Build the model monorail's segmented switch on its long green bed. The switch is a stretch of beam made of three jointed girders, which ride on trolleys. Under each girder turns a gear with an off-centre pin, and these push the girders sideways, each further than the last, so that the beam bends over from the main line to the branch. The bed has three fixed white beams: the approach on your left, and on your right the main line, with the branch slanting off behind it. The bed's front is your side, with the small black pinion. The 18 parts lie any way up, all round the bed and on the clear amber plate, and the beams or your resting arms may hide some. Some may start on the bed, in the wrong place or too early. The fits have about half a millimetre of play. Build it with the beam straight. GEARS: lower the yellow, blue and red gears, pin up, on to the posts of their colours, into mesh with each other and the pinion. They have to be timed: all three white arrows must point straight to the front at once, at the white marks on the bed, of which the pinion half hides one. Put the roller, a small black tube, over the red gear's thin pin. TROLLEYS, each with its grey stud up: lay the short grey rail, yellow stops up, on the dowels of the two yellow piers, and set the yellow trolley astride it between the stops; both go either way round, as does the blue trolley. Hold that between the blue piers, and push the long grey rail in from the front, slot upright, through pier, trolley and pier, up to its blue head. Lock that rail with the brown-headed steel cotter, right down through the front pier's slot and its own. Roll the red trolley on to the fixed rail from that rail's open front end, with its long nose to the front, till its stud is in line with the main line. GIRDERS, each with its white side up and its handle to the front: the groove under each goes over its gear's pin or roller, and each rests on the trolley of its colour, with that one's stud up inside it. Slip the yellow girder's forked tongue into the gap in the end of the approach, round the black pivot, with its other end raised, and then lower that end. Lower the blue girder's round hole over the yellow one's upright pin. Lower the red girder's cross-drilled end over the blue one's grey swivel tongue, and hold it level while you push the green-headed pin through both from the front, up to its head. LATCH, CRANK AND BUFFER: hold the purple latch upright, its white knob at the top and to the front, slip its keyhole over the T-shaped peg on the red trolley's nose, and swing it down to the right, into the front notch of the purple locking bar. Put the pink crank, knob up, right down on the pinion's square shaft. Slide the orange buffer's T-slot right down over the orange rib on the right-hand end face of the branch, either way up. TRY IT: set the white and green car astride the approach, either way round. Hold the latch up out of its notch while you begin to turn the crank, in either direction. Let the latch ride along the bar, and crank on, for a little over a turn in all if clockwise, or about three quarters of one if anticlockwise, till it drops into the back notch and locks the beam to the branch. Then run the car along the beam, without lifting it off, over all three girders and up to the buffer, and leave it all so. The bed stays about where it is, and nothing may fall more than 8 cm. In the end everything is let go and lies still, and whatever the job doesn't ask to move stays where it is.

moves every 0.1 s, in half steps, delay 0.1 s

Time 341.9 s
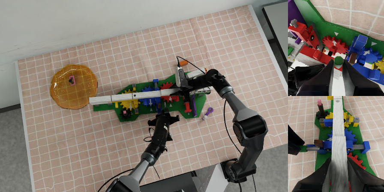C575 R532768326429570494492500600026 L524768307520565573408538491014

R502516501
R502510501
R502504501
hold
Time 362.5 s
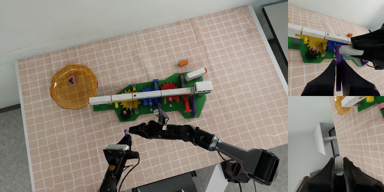C575 R485730276411546507545589491015 L483740272530545584590456492007

L502500501500502500493
hold
hold
hold
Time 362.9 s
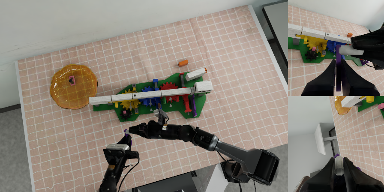C575 R485730276411546507545589491015 L483740272530545584590457491007

hold
R501500498501498498516
R501500498501498498516
R500500500498500499511
L498498501
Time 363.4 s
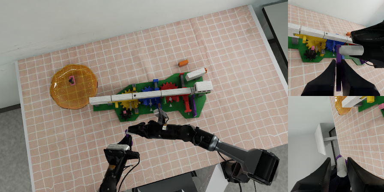C575 R485730277411546507545589491029 L484740272532545583589456490007

L495498503
R501504498 L495498503
R501504498 L496498501
L496498501
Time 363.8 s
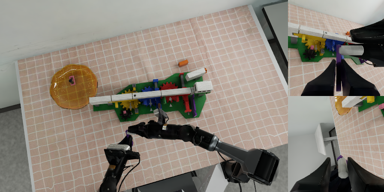C575 R485730277411546507545589491029 L484740272532545583589456490007

R516494500 L496498501
R533486501500502500500 L498498501
R546482500
R549482503
R543486503
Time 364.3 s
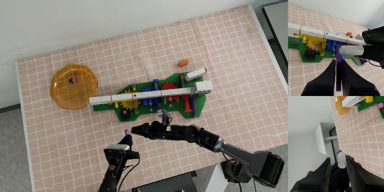C575 R489727275411545507544589491029 L483740272531545584589456490007

R536490504
R524498504
R514504504
R507506504
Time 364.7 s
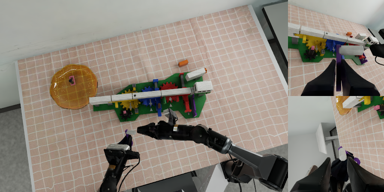C575 R494724275411545507544589491029 L483740272531545584589456490007

R507508506
R505506505
R505506505
R505504505
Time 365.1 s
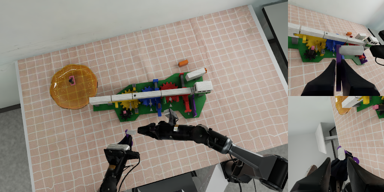C575 R494725275411545507545589491029 L483740272531545584589456490007

R503502505
hold
hold
hold
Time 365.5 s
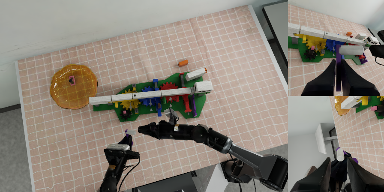C575 R495725276411545507545589490029 L483740272531545584589456490007

hold
R518502501507490498510
R534504503514482493510 L502500501
R556504499523472492505
R567504491527464493500
R571504484530460496500 L514494504502512507493
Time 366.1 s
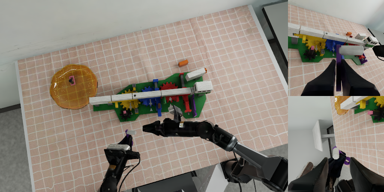C575 R503726277412548502548588505038 L484740272531545584589456490007

R567502481530460498500 L527486509504522516493
R558498478525466500500 L544478514507540527493
R549496478520470503500 L554474517507550535493
R536494481515476504500 L560478514509560544493
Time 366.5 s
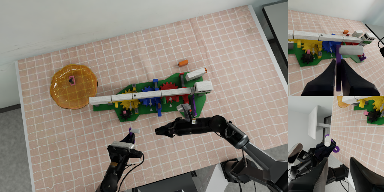C575 R513726275414550493547585526038 L488738274537546581591465478007

R529494483512480503500 L561480512510564546493
R516494488507488504500 L554488508512566547493
R506496493501494502500 L548490505513566545493
R499498496 L537496502510560540493
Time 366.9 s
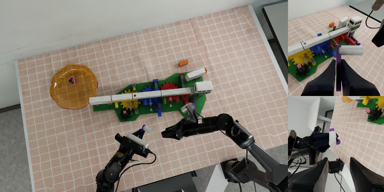C575 R519726272414550487543583536038 L498735277552555565581493441007

R499496498 L529500500509554536493
R498496499 L521502498507546529493
R496498499 L516504496506540524493
L509504496504530518493
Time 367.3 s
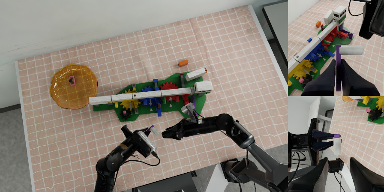C575 R519726272414550487542583536038 L502735278558561554563508423007

L507502496502524515493
L503502497502514509493
L501500496501508504493
hold
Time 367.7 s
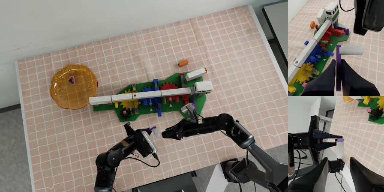C575 R518725272414549487542583536038 L503735278558565549553515416007

hold
hold
R486510498502498499500
R472520497505498497500
R461524498
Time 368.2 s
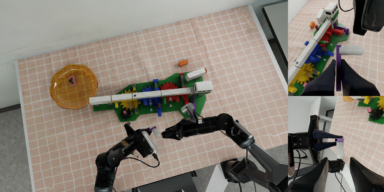C575 R518726271414549486542583536038 L503735278559565548552515416007

R460524502
R467518506
R473514507
R480510505
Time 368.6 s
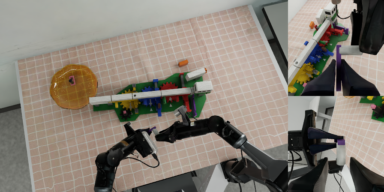C575 R512730269415550485542583538038 L503735278559565548552515416007

R486506507
R490502508
R494502509
R495500509
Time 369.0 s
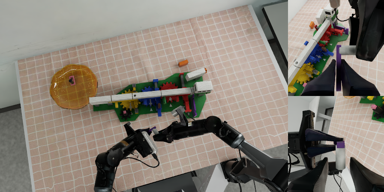C575 R510731270415550485542583537038 L503735278559565548552515416007

R496500507
R496500507
R497500505
R499500504502502501462
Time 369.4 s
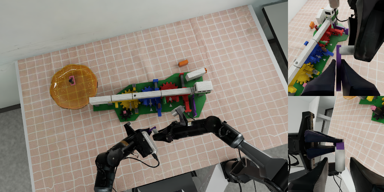C575 R510731270415550486542582538038 L503735278559565548552515416008

R499500502500502500462
R499500502500500500478
R500498500500500500486
R500500500500500500486
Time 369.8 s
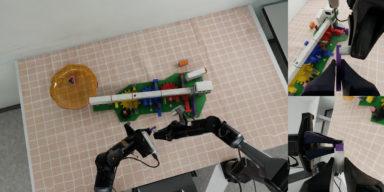C575 R510731271415550487543582538015 L503735278559565548552515416007

R501498498500500500486
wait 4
L500502500498500499516
L500502500498500499516
L500500500500500500511
hold
hold
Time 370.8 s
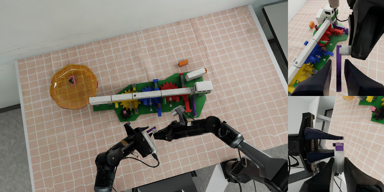C575 R510731271415550487543582537015 L503735278559565548552515416022

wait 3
L490488491
L478474484
L471466476
L468462473
L472470474
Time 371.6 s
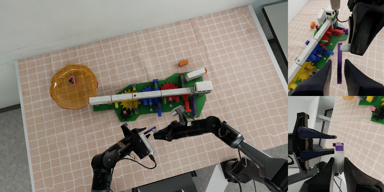C575 R510731271415550487543582537015 L499732276559565548553514416022

L477474477
L486484484
L492492492
L495498495
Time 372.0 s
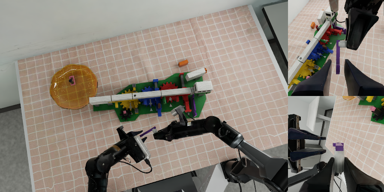C575 R510731271415550487543582537015 L497728272560565547552513415022

L497498497
L497498497
L497498497
L497498497
hold
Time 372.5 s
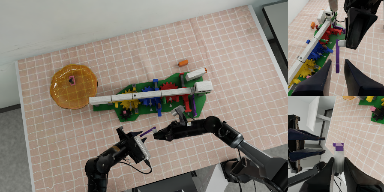C575 R510731271415550487543582537015 L496728272560565547552514415022

hold
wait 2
R508496500504500493490
R518492503506502485490 L502500501
R532490511511510476490 L516518509491506494540
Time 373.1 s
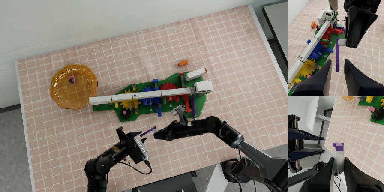C575 R510730271416552488544581539015 L496728272559565547552514416022

R545492518513514468490 L530536519487512488540
R561504533513526458490 L547564531477516479540
R574514547515534452490 L562580540472520474533
R586552550510540447490 L571600542467518468519
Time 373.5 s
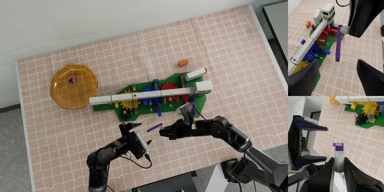C575 R517729275426567501561567541015 L500734276565564540549504413076

R591586547505542443490 L574612541466518466506
R590614535497538441490 L569614535468512466500
R593632523494534438490 L564614530470508467500
R593632517495530441490 L554604521474504472500
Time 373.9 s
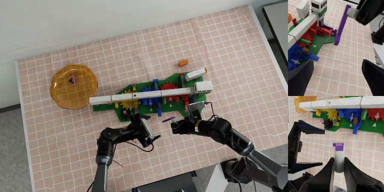C575 R530740282450585519585544528015 L510752284578558523541479411089

R592628512497526443490 L548594515477500477500
R588612513500524448490 L537580508482500483500
R583598514502522453490 L532570503483500485500
R576580518503518459490 L525558499487500488500
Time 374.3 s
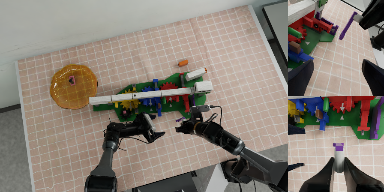C575 R545759286482595525598515514015 L517769288585550517539462416089

R569566521504516464490 L522548496491500489500
R549546526501510473490 L517530492494500492500
R531532529499508481490 L513516491495502495500
R521522520497506487490 L511508489
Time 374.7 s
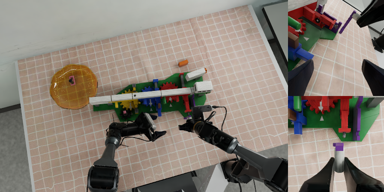C575 R551766289495596529599502510015 L518774288586548517539458418089

R516516510498504491490 L511506489
R514512504498502493490 L511506489
R514512502498502493490 L509506490
R512512501498502493490 L506506491
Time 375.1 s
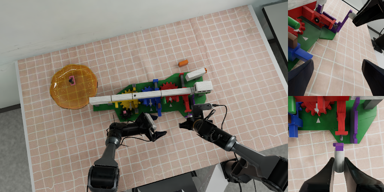C575 R552767291497596529600500509015 L519774288586548516539457418089

R512512501498502493490 L504504493
R510510501497502495490 L503502497
R508508500
R506506500
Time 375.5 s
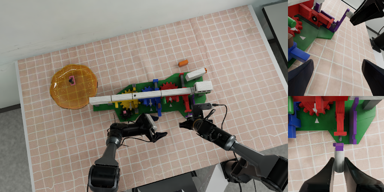C575 R553767291498596529600499509015 L519774287587547515537456418089

R503504497
R503504497
R503502497
hold
hold
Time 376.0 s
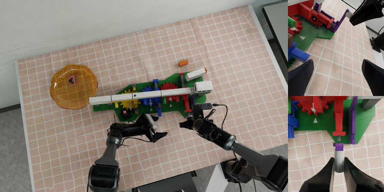C575 R553768291499596528600498508015 L519775287587547515537456418089

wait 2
R499498504
R500496508496500499490
R499496510
R497496512
R492496512
R492494512
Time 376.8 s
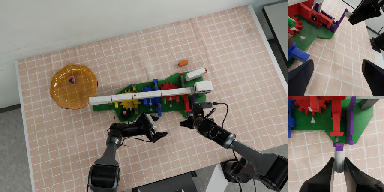C575 R554768292501596526600496509015 L519775287587547515537456418089

R492494512
R492494512
R491494510
R492494508
